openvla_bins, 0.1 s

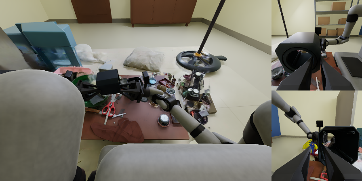R -66 -5 481, -94 -10 -34, -17 -71 68, 34. L -172 -4 476, 99 -14 4, 13 71 -69, 19. Base. Camera 578, 1 -70 -72

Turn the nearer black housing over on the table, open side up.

126 127 127 128 128 128 98 128 128 128 128 128 128 0 128 128 128
